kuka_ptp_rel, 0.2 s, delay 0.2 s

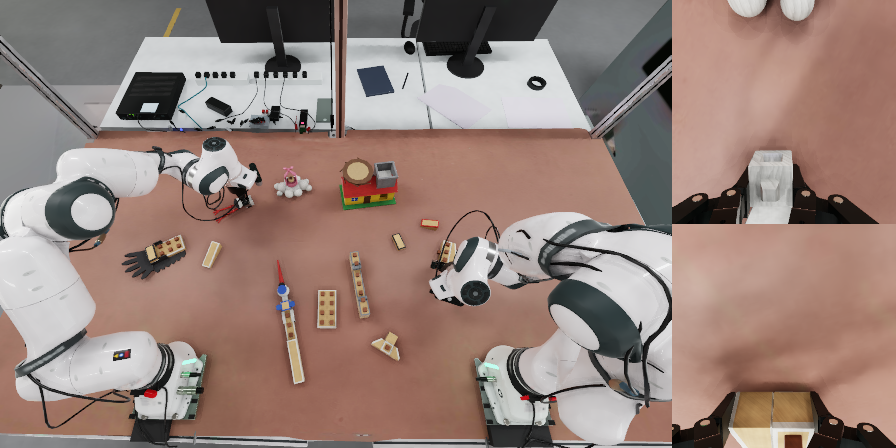R joints 69 16 -41 -155 -126 165 -6, 342 -397 12, 47 -16 -87, 31 95 -1, 65. L joints 11 41 -26 -108 30 143 31, 609 382 15, 1 -1 -100, -90 -44 0, 33. Camera 1 -1 1046, 44 1 -90, 1 -100 -1

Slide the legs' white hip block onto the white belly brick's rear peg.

R: PTP_REL {A1 0.00, A2 0.00, A3 0.00, A4 0.00, A5 -0.15, A6 0.00, A7 0.02}
R: GRIP(24.4)
L: PTP_REL {A1 0.26, A2 0.07, A3 -0.23, A4 -0.03, A5 -0.19, A6 0.11, A7 0.25}
L: GRIP(0.3)
